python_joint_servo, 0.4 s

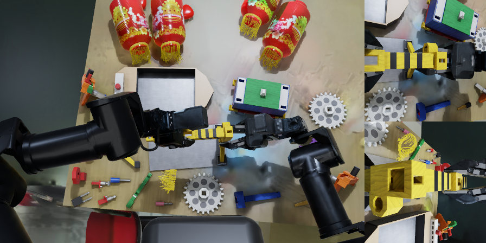R joints -4 -24 17 -82 2 -8 77, 361 -102 113, -6 89 -46, 100 7 0, 26. L joints -54 39 -74 -121 40 65 -25, 354 5 197, 3 -50 -86, -100 -6 0, 28. Camera 155 20 1162, 24 0 -97, 0 -100 0
right.servo_j([-0.064, -0.419, 0.290, -1.423, 0.042, -0.138, 1.345])
right.gripper.move(0.026)
left.servo_j([-0.944, 0.683, -1.285, -2.114, 0.698, 1.142, -0.441])
left.gripper.move(0.028)

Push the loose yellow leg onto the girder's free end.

right.gripper.move(0.000)
left.servo_j([-0.949, 0.677, -1.286, -2.110, 0.698, 1.151, -0.442])
left.gripper.move(0.043)
